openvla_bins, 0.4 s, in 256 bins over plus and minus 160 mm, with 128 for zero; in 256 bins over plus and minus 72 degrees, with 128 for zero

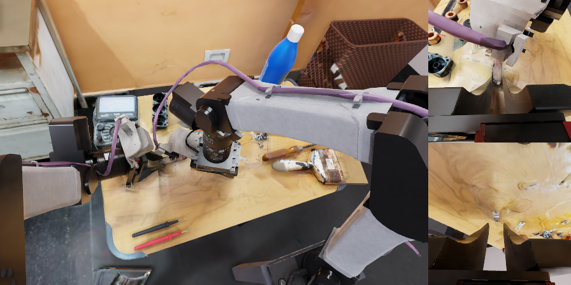R 36 67 579, -5 49 87, 14 -86 49, 25. L -128 44 568, 82 -16 55, 41 83 -37, 19. Camera 554, 16 -46 -87

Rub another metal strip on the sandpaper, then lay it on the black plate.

125 134 135 127 128 128 75 128 128 128 128 128 128 22
